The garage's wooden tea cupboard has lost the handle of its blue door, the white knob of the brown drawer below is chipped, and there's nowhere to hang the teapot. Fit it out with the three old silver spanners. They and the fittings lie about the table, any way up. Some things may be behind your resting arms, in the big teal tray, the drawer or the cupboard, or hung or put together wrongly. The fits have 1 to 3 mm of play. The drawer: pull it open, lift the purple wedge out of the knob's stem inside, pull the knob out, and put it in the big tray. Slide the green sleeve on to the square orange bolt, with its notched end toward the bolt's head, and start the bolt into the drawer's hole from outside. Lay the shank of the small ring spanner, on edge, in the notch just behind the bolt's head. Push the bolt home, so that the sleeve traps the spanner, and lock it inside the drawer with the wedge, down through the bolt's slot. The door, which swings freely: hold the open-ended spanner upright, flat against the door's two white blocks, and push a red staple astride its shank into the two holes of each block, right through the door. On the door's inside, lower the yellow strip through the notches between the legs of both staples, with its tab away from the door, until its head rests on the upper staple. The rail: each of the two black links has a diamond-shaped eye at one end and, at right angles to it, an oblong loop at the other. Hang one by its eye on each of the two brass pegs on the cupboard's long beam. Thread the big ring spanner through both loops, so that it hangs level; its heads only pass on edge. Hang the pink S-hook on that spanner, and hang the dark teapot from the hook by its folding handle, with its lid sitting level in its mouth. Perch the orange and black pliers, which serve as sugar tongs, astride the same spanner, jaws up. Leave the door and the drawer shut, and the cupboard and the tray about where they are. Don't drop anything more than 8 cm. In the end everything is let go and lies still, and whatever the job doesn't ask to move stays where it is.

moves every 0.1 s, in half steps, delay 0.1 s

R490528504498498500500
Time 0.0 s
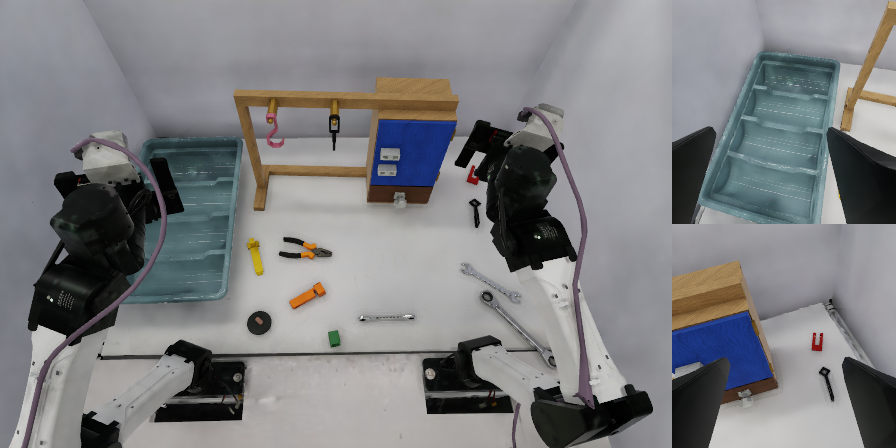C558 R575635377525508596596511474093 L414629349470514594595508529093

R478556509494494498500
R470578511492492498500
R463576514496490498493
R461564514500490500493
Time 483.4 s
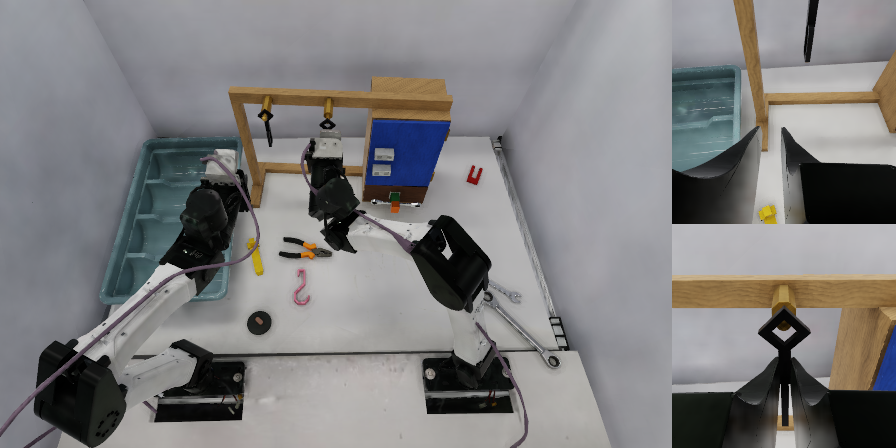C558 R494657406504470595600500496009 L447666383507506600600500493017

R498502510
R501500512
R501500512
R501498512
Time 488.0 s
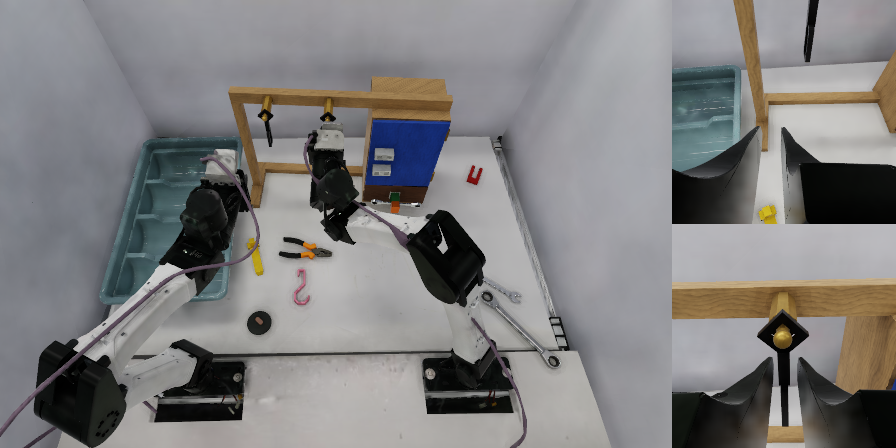C558 R494657412504469595600501497020 L447666383507506600600500493017

R498520462
R505530440494502496500
R512526417492500498500
R516502421
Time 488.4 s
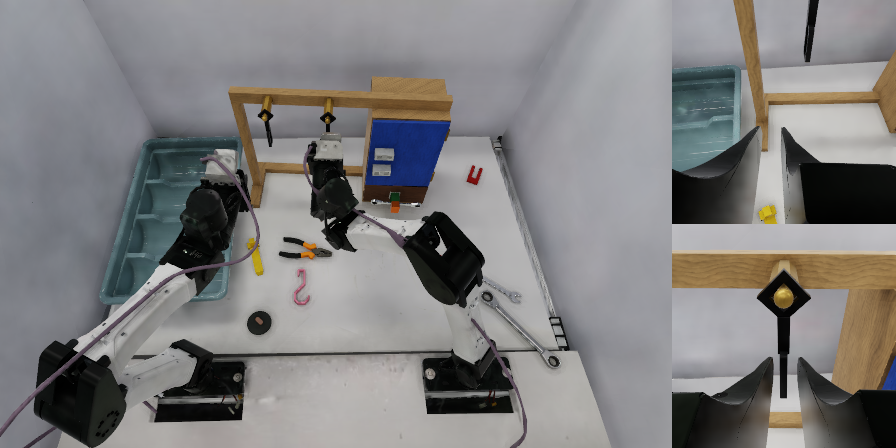C558 R494666409502473596600497497020 L447666383507506600600500493017

R545482430492500502500
R565480443486500503500
R578496448478498499500
R578510452472496497505
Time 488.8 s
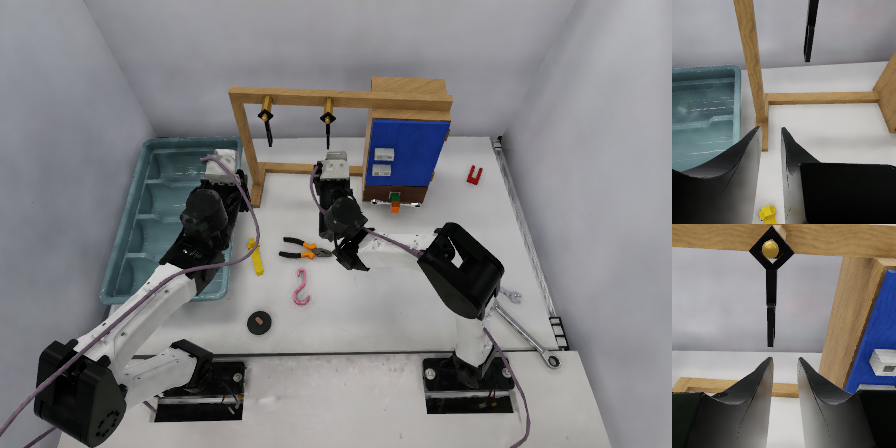C558 R499668398499478598600495500020 L447666383507506600600500493017

R572528455466492494505
R570544461463492488500
R570552459459490486500
R568556457459488486500
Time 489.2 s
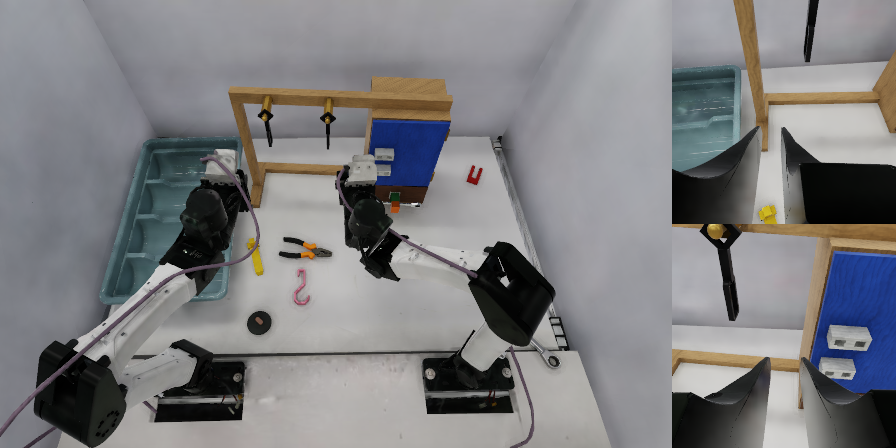C558 R511668391496490599600494504025 L447666383507506600600500493017

R566558455459488486500
R570562453457488484500
R570564451457488484500
R570566449457488484500
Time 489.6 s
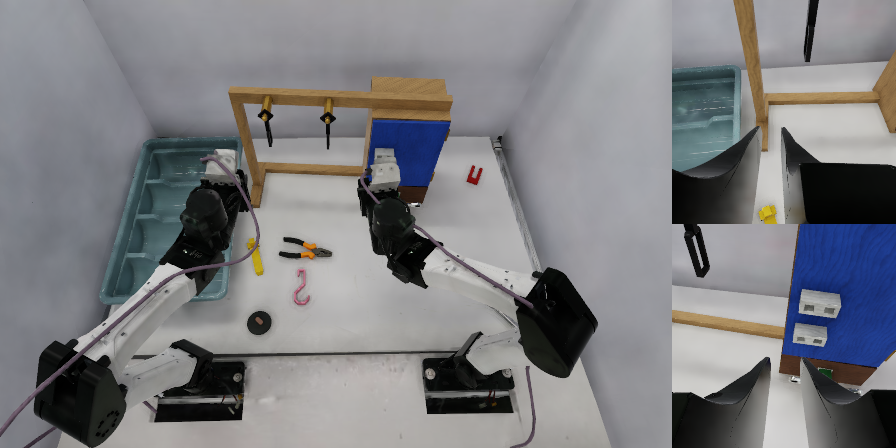C558 R521673385490506599599490510025 L447666383507506600600500493017

R572566447457488484506
R572568445455486484506
R572566445457488484505
R573568443455488482500
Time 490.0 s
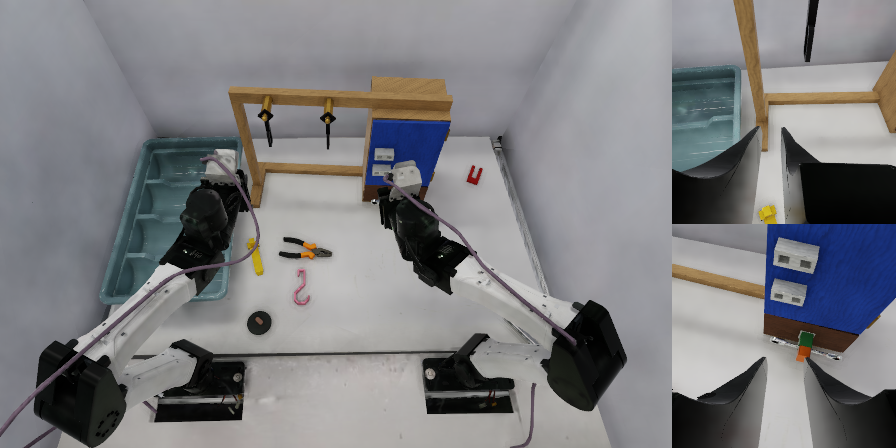C558 R532679378486523596598487518030 L447666383507506600600500493017

R571568439455486482500
R571566439457486484500
R571566437457486482500
R571564435457484482500
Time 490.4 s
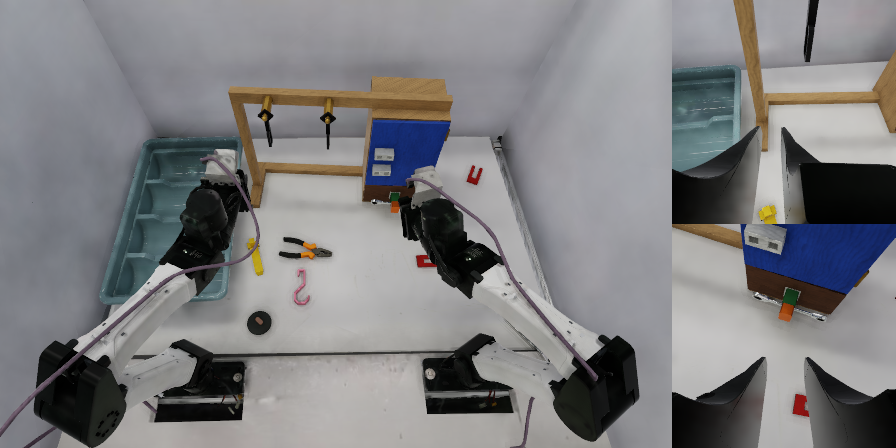C558 R543685372483540590596487524031 L447666383507506600600500493017

R569562437457482482500
R571560435457482482507
R569558433457480482507
R563552433459478482505
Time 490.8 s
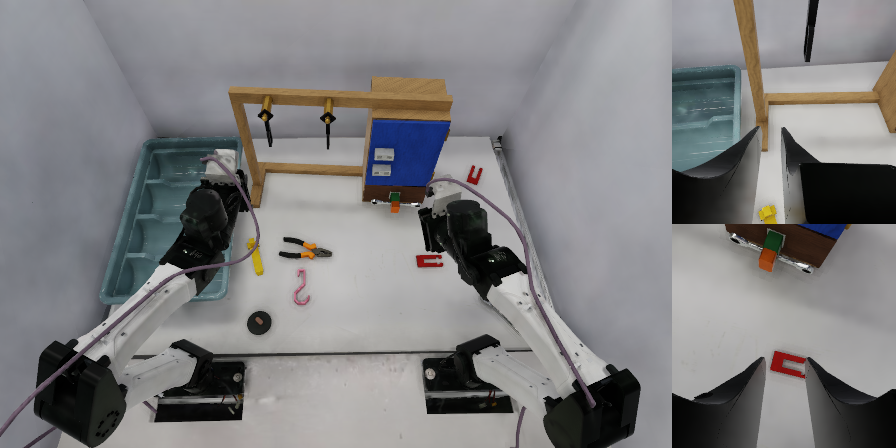C558 R556692365484557581595487529035 L447666383507506600600500493017

R563546433459478484500
R563540435461476484500
R563532437463476486500
R561526441465476486500
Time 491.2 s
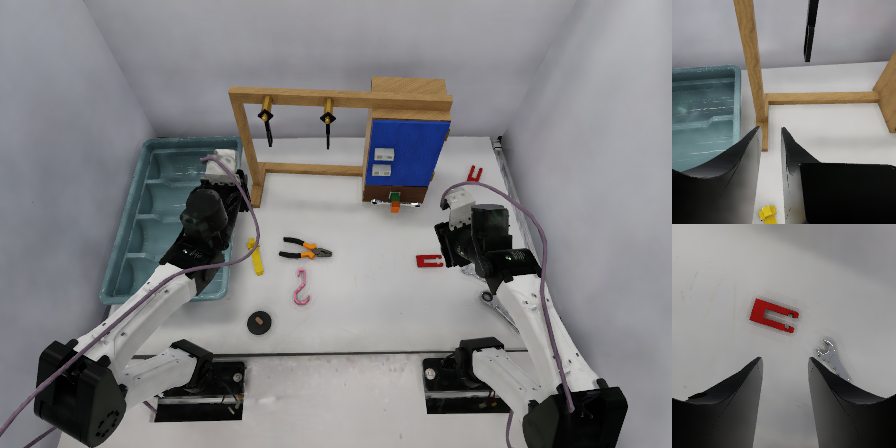C558 R567701356484573567593487535037 L447666383507506600600500493017

R559526441465474488500
R559526443465474488500
R561526441465474488506
R561524441465474488506
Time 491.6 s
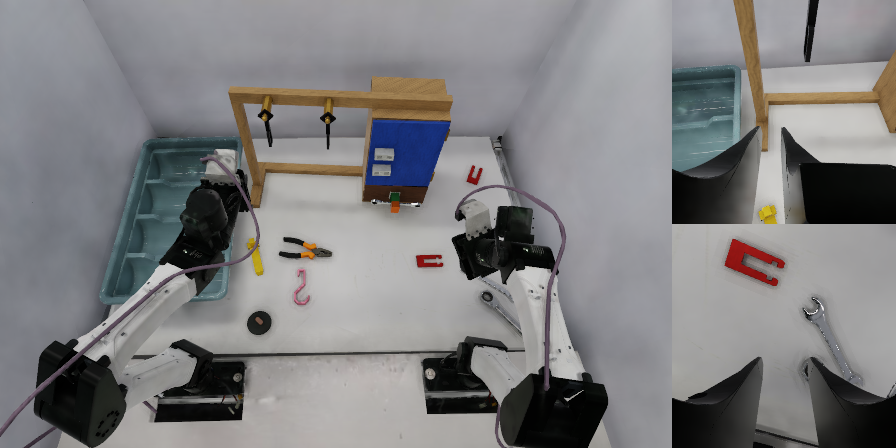C558 R579706349485584553590490542038 L447666383507506600600500493017

R559522441465474490505
R561522441465474490500
R563522441463474490500
R561522443465474490500
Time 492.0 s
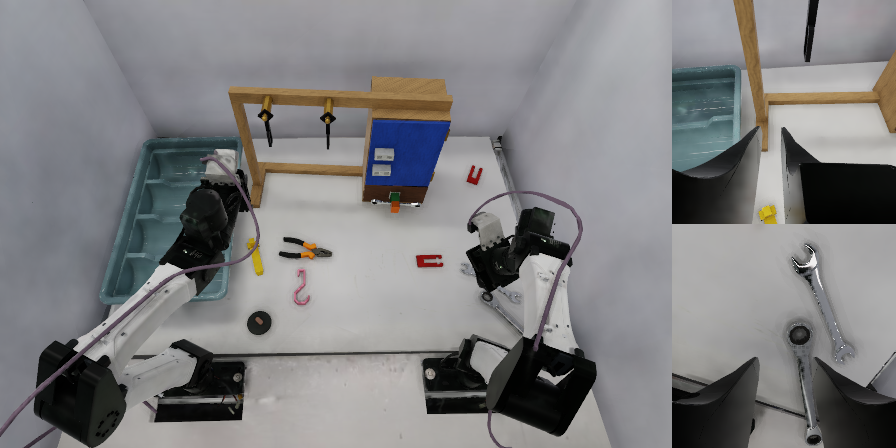C558 R589712342486592537587493548043 L447666383507506600600500493017

R560520447465476490500
R558518449469478489500
R552512456471480489500
R544508460475482489500
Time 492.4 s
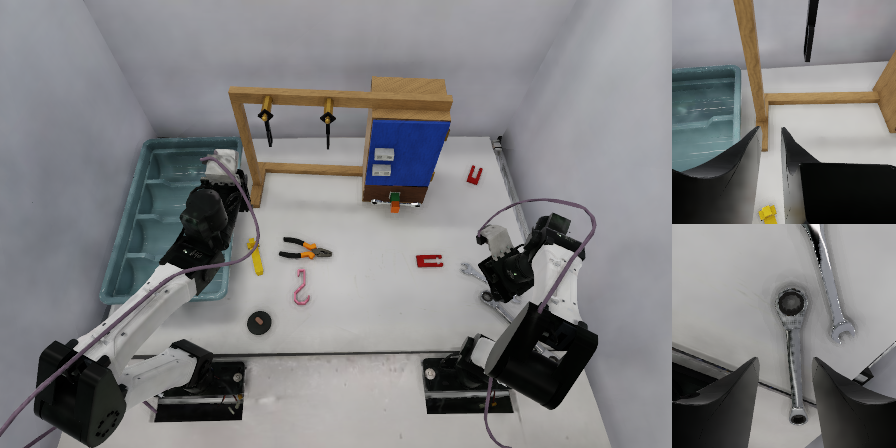C558 R598717335487596523584499555043 L447666383507506600600500493017

R529500471482486491500
R519502477486488495500
R511506483490492496500
R507510484490494498500
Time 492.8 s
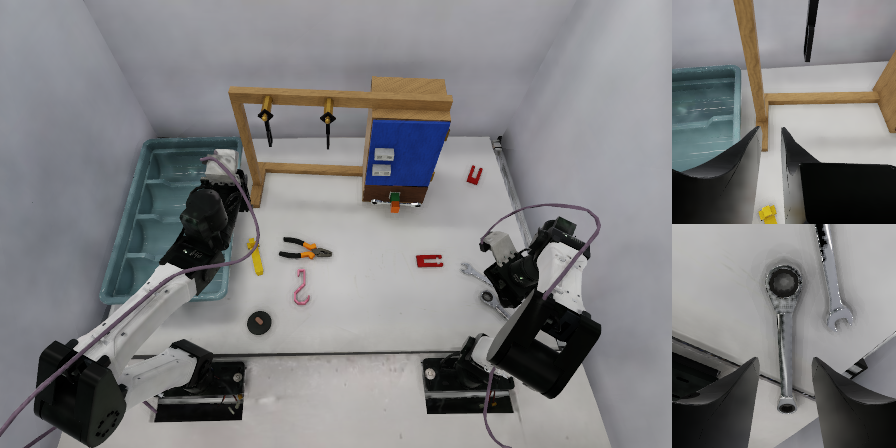C558 R602719333489598517581499559043 L447666383507506600600500493017

R505514486490496498500
R503518484490496498500
R501524480490496500500
R499524480490496500500
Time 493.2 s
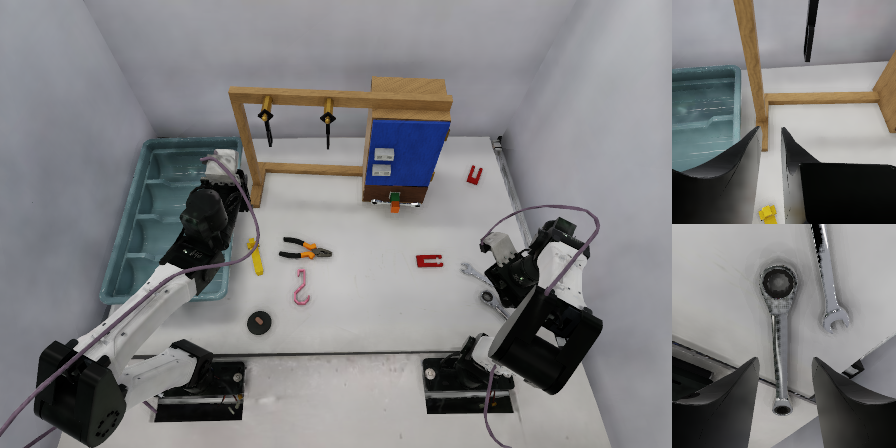C558 R603721333490598516580499560043 L447666383507506600600500493017

R499518482490496500500
R499510484490498500500
R499506482490498500500
R497504482490498500500
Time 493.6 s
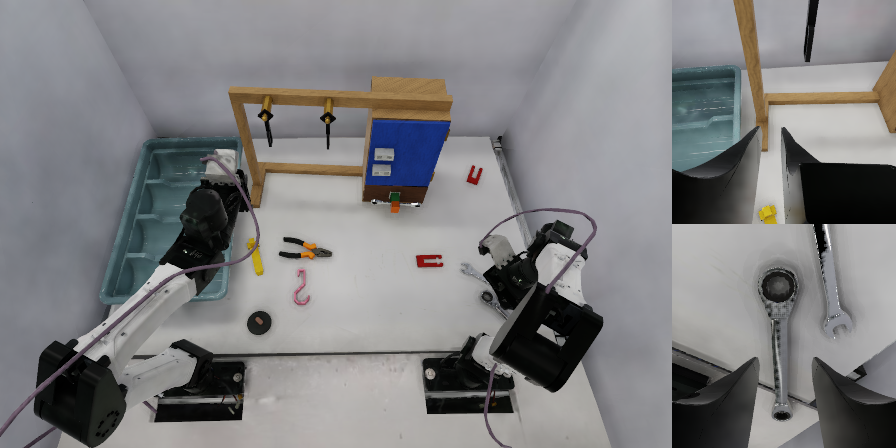C558 R604723333490598516580499560043 L447666383507506600600500493017

R497502480490498500500
R497504480490498500500
R497504478490498500500
R495504480490498500500
R495504478490498500500
R495502478490498500500
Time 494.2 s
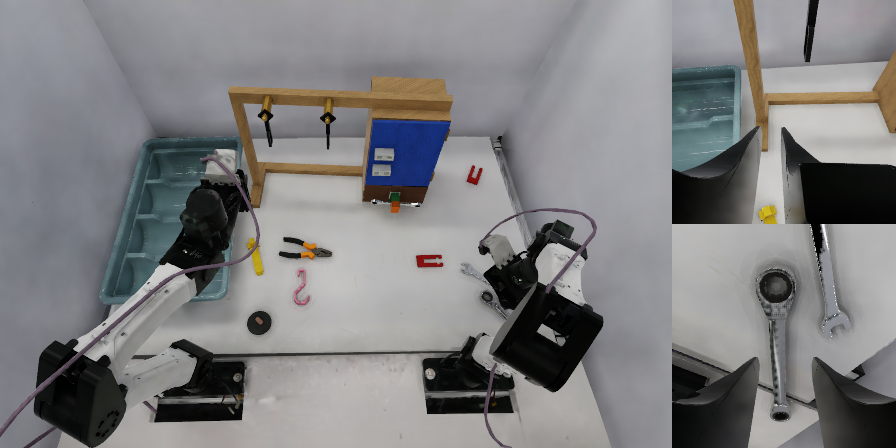C558 R604723333490598516580498560043 L447666383507506600600500493017

R495502478490498500500
R495502480490498500500
R495502480490498502500
R495502478490498502500
R495502480490498502500
R495502480490498502500
R495502480490498502500
R495502480490498502500
R495502480490498502500
R495502480490498502500
R495502480490498502500
R495500482492498500500
R495500486494498500500
R498498492
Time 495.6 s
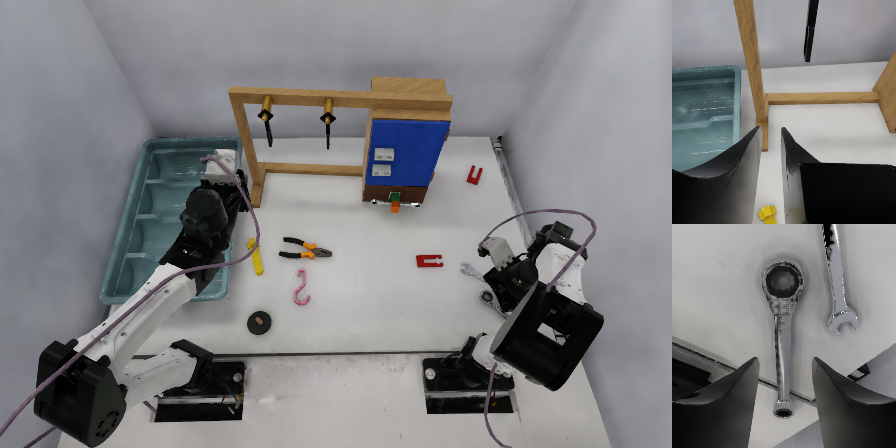C558 R604724332490599513580500560043 L447666383507506600600500493017

R498498496
hold
hold
hold
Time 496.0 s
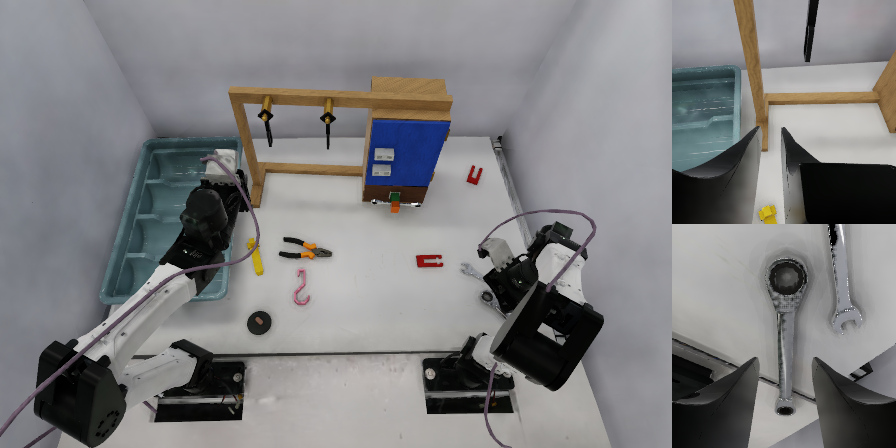C558 R603724331489599512580501561043 L447666383507506600600500493017

R498516500500500500496
R498530500498502498500
R498540500
R502538506
R505530512
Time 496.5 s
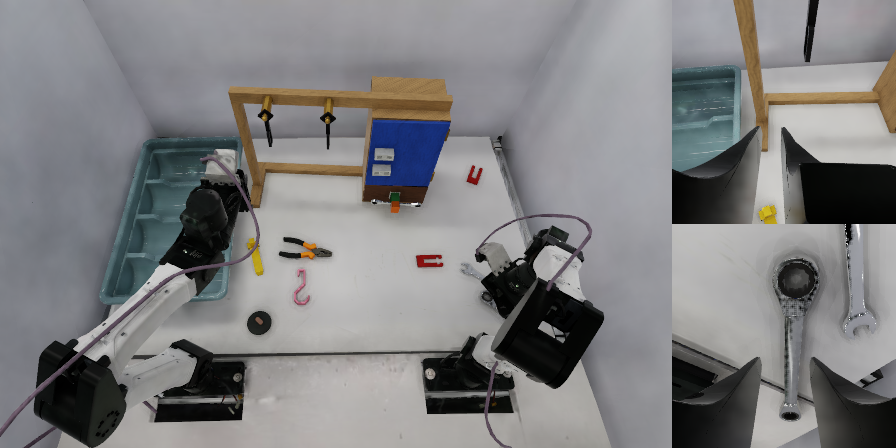C558 R603728329489599509580504561040 L447666383507506600600500493017

R505524516504502496500
R503522516504502496500
R503522514
R501522512504504498500
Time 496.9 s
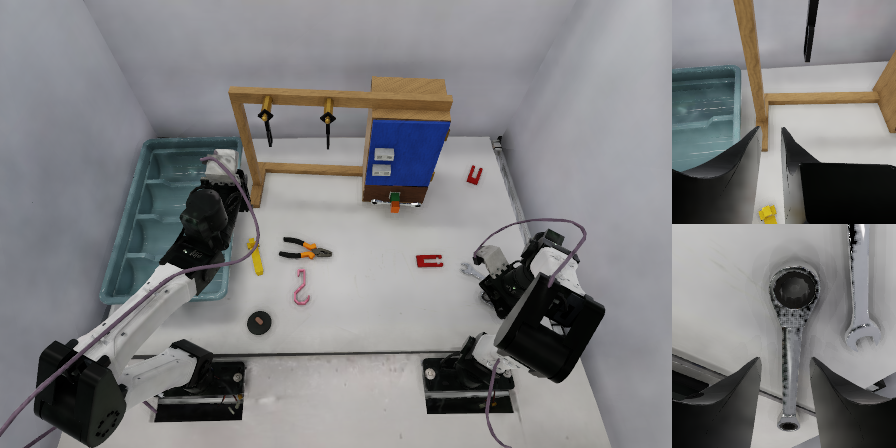C558 R603731330489599509579503561040 L447666383507506600600500493017

R500522510504504498500
R500516510504504498500
R500510510
R501504512
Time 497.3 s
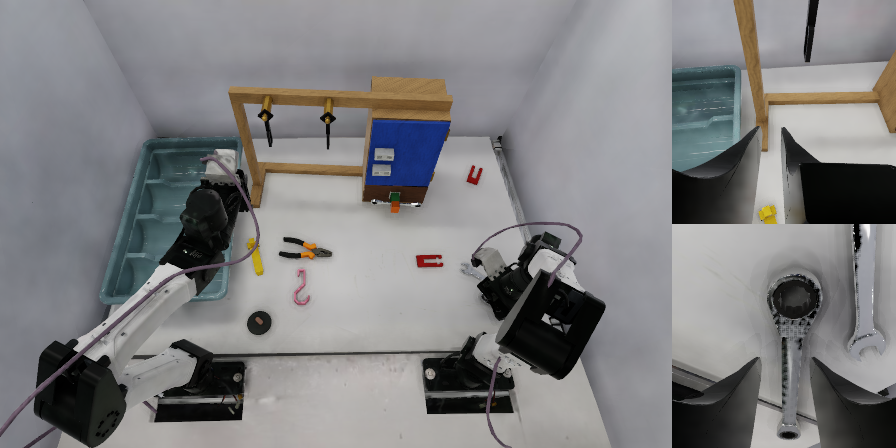C558 R603734330490599509579503561040 L447666383507506600600500493017

R500504510
R500504506
R500504504
R498502502
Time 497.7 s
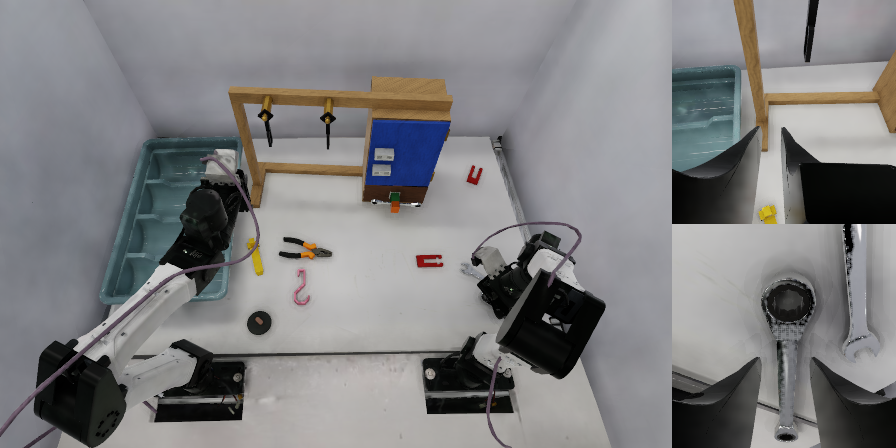C558 R603734331491599510580501560040 L447666383507506600600500493017

R498502502
R498502502
hold
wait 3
R498508502
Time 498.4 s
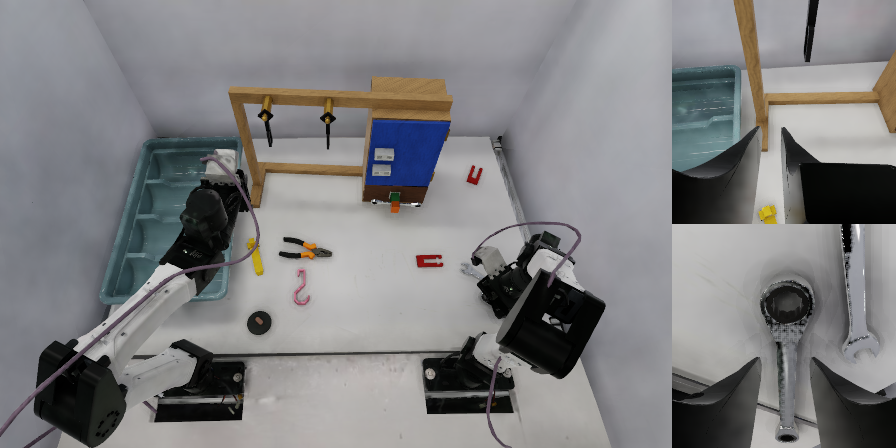C558 R603734331491599511580501560040 L447666383507506600600500493017

R498512502
R498518502
R500518504
R502512504
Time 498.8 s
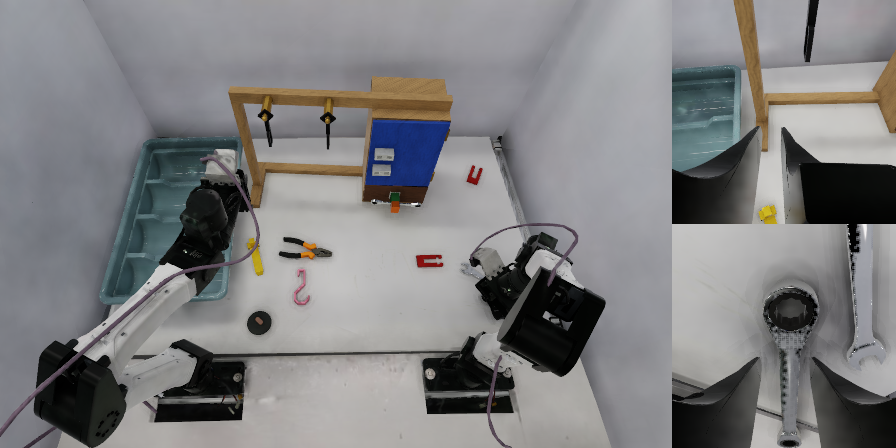C558 R603736331490599510580502560040 L447666383507506600600500493017

R504506506
R504502504
R504502504
R504502504
R502502504
R502502504
R502502504
R502502504
R504502504
R504502504
R504502504
R502502506
R502502506
R502502506
R502502506
R502502506
R500502506
R500502506
R502502506
R502502506
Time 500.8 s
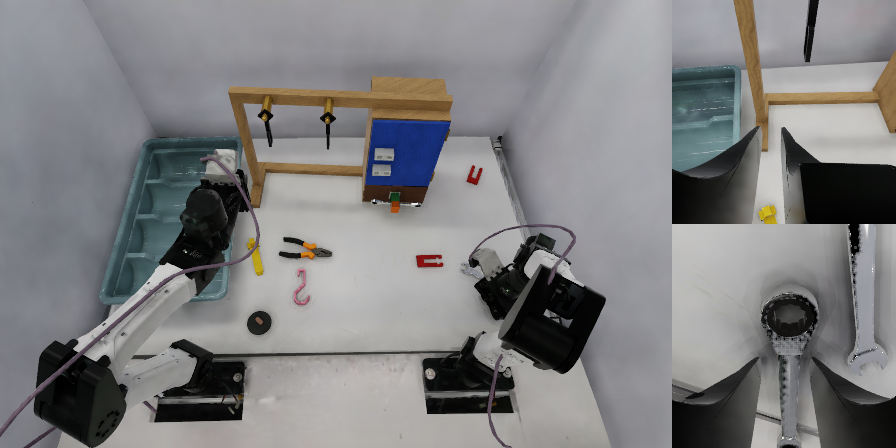C558 R603737331491599510580502559039 L447666383507506600600500493017

R500502504
R500502504
R500502506
R500502504
R500502504
R500502504502500500460
R500502504502500500460
R498502500500500502474
R496502498500500502482
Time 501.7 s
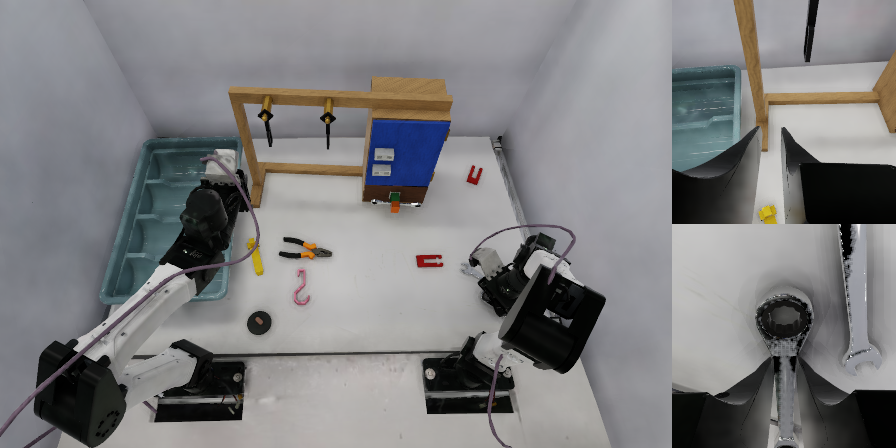C558 R603737332492599511580500559019 L447666383507506600600500493017

R496502498500500502482
R496502498500500502482
R496484498 L512496509486510501507
R496466498 L527490519472518503507
R496438498 L539486526460528502512
R496408500 L547494528452534502508
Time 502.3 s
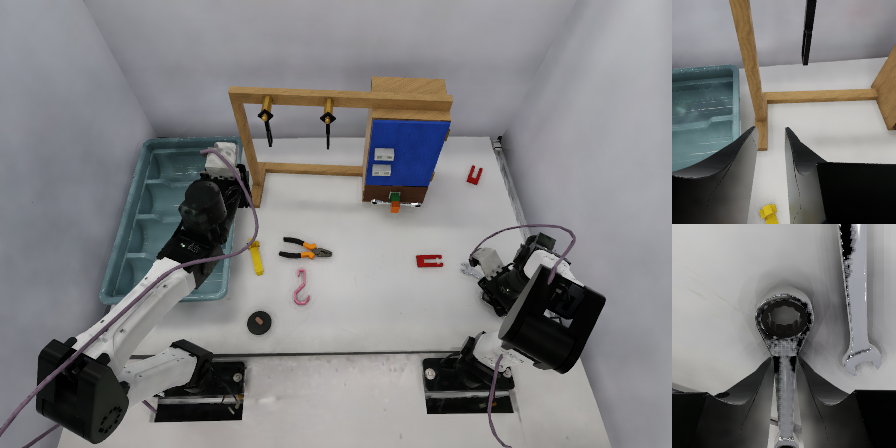C558 R603737331492599511580501559019 L448663385510510599600500490024

R495392512504506506490 L551518520444536503513
R491394518509510512490 L553532514438538505508
R473412523511520524490 L554534509436540503512
R461424524512528534490 L550530506436540503508
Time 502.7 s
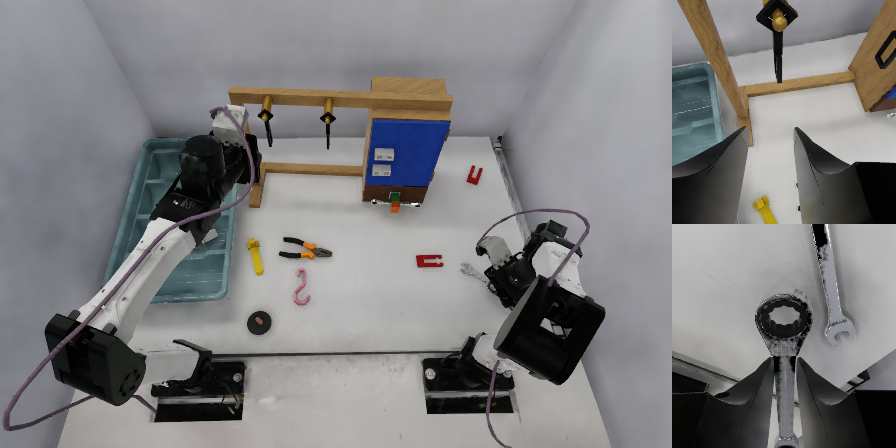C558 R604725334490599514581500558019 L454658392523529593597498476039

R455430532516536539490 L548528502438538503513
R454430538518540541490 L548528498438538503508
R456432544520542543490 L548528494436540505512
R454432546522542545490 L546526492436540505508
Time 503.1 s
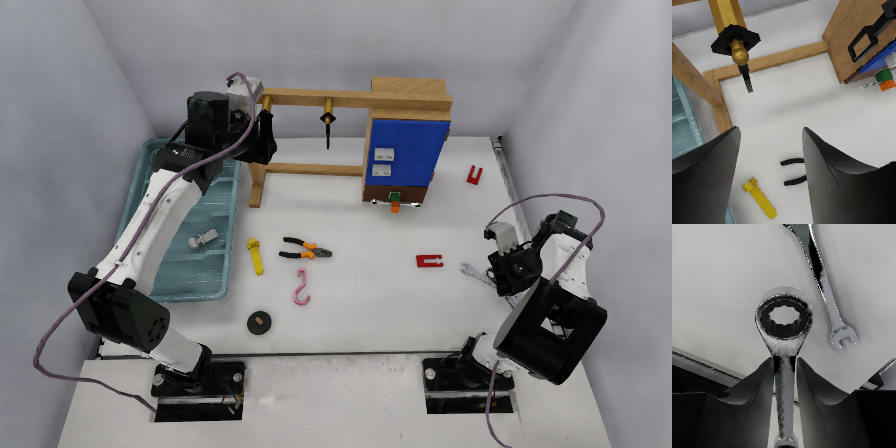C558 R599718339479595522588509546019 L461656398536549579592491463053

R454432548522542547490 L531530481450532504506
R452430550524542547490 L516538465462522506500
R452426554524542547490 L504542452472514505500
R453422558526542547490 L500522464484510503500
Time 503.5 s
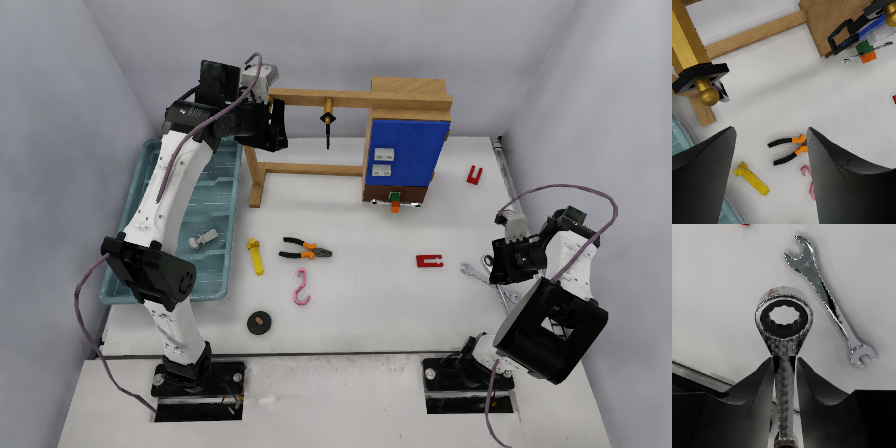C558 R593713344467588534593523530019 L466658400544563564588484455059

R457416564530544545490 L503510478492508500500
R459410568534544542490 L503506484494508500500
R459406570536544542490 L501504484494506500500
R457408568536542544490 L501504486496506500500
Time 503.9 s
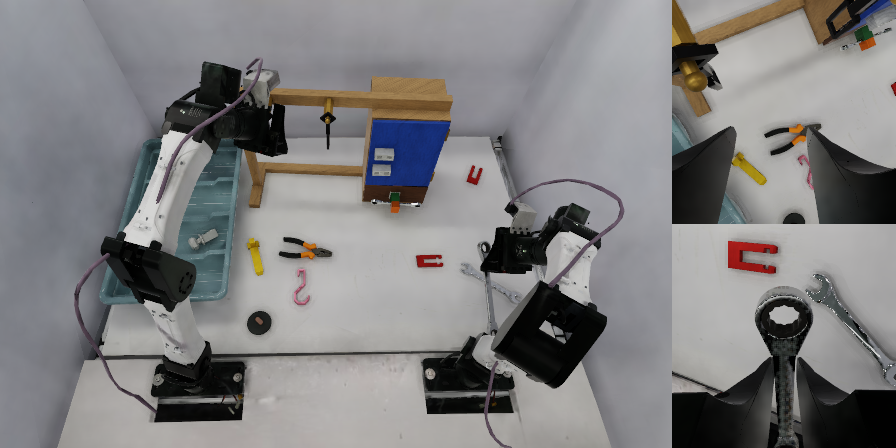C558 R588708350462579547592537513019 L466659398544566561587483454059

R455414564534540548490 L501502488496506500500
R451418562534538550490 L501502488498506500500
R449416562534538550490 L501502488496506500500
R451410564536536548490 L502502490498506500500
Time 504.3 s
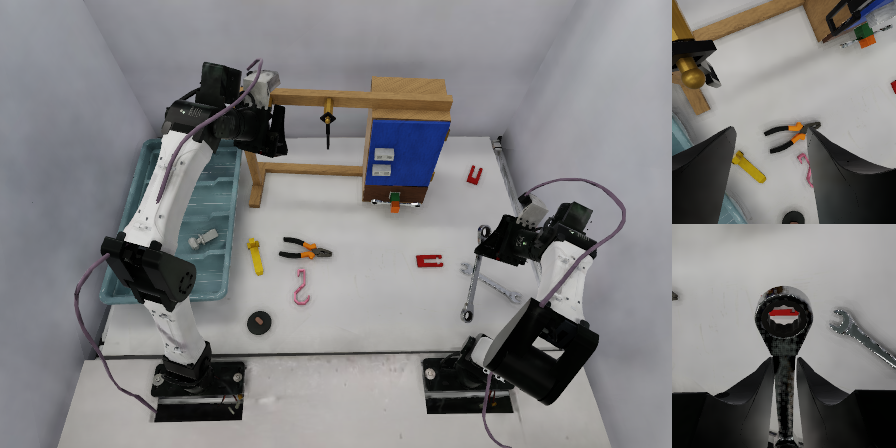C558 R584701358462567564586551498019 L466659398544566560587483454059

R453404566538536548490 L502502490498506500500
R457400568540536546490 L502500490498506500500
R461398568540536546490 L502500490498506500500
R465394568540536544490 L502500490498506500500
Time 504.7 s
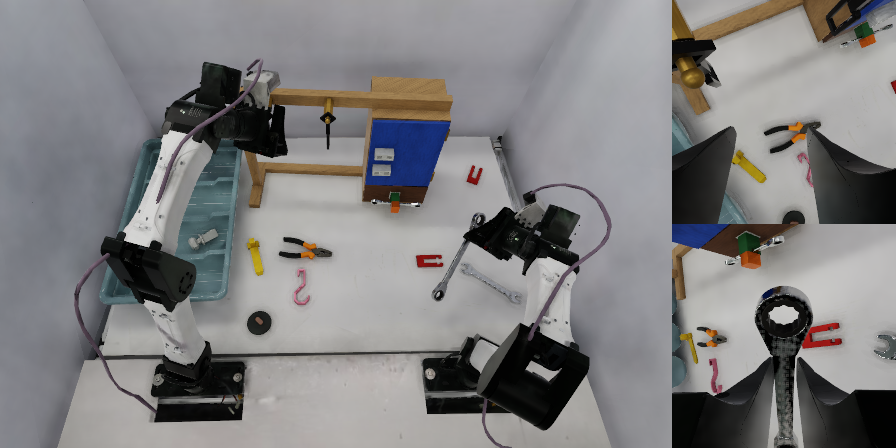C558 R578696364464553577574567488019 L466660398545566560587483454059

R473392569540540542490 L502500490498506500500
R477392569540542540490 L502500490
R479390567540544540490 L502500490
R483384567542546540490 L502500492
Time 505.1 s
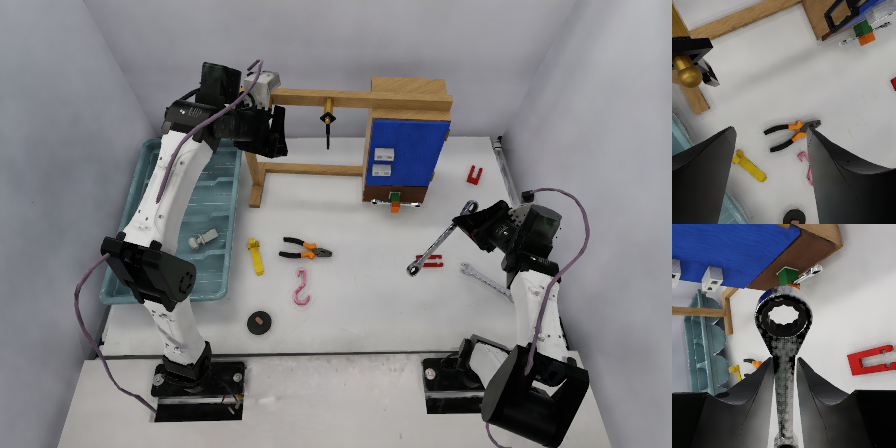C558 R571691371470541586557580482019 L466660397545567559587483453059

R487380567544548540490 L502498496
R491376566548550540490 L500498496
R493372564548550540490
R497368562550552542490
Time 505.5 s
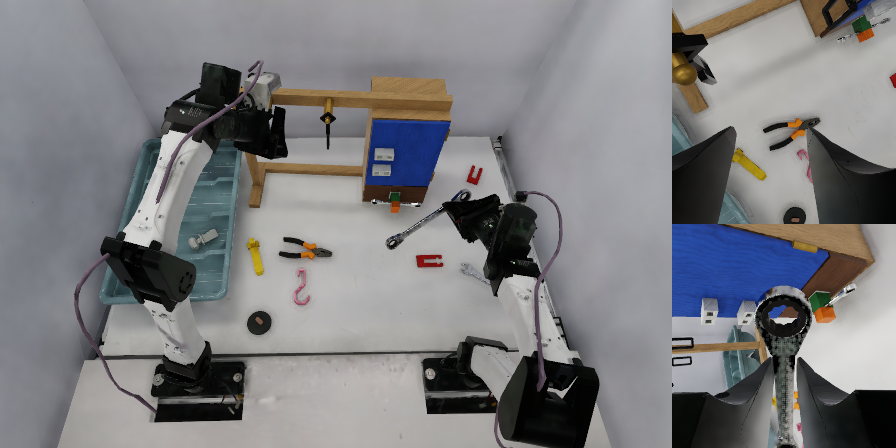C558 R565686379481531593541589478019 L466660397546567558586482452059

R499366562550554544490
R501366562550554544490
R503364560552556546490
R507356558554556548490
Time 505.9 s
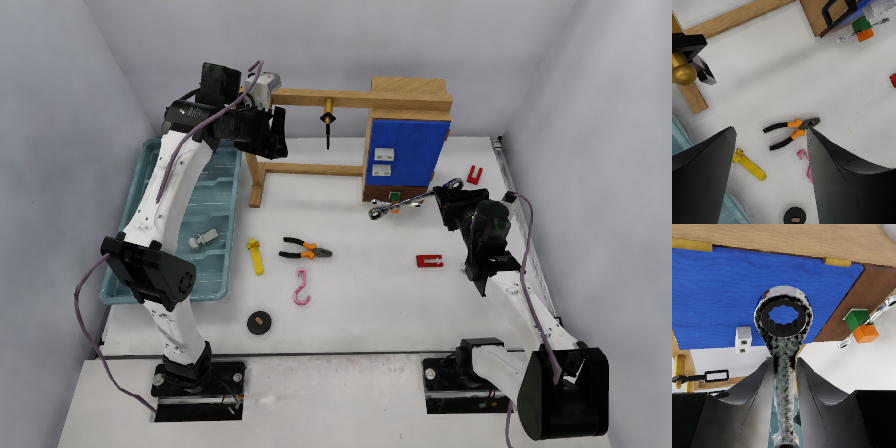C558 R560682386495523597524595478019 L466660397546567558586482452059

R516354543554546538490
R525350531551534530490
R531348521551524524490
R525352515549516520490
